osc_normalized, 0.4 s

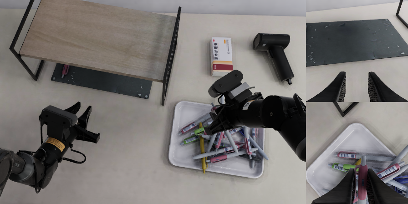R 350 -147 141, 27 37 -89, 61 -78 -14, 14. L 367 205 76, 87 -29 -40, -32 -95 1, 26. Camera 81 0 877, 37 2 -93, 5 -100 0

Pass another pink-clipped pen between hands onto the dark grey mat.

[-0.120, 0.011, -0.044, 0.066, 0.311, -0.817, 1.00, -0.362, -0.537, 0.105, -0.016, -0.051, -0.224, 0.46]
